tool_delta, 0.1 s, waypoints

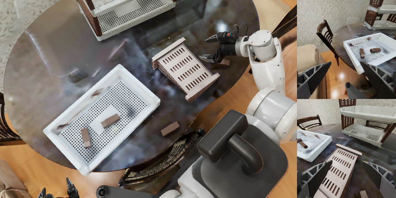R 246 1005 634, -74 59 32, 40 1 92, 80. L -328 1005 65, -30 60 74, 92 -2 39, 80. Camera 1209, 0 93 37, 100 0 0

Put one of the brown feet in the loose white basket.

L501505516
